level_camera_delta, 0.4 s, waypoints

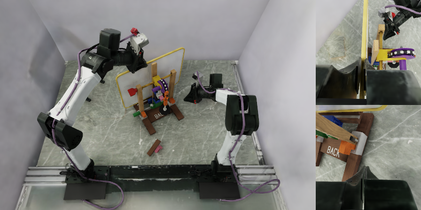R 169 898 581, -78 50 38, 60 42 68, 0. L -47 607 570, 78 41 47, 51 2 -86, 6. Camera 963, 1 86 51, 100 -1 0

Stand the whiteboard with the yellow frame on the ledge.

R500500500500500500500 L500505501499500501494
